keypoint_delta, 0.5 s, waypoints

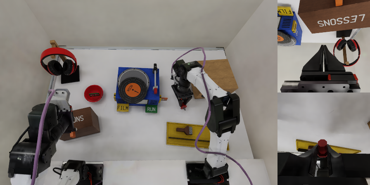R 256 829 304, 5 98 -17, 96 0 28, 20. L -253 629 167, -1 71 70, -100 1 -2, 0. Camera 887, 2 91 41, 100 -2 0

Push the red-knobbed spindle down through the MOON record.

R496405432492489629454487618 L500500500500500500500500500
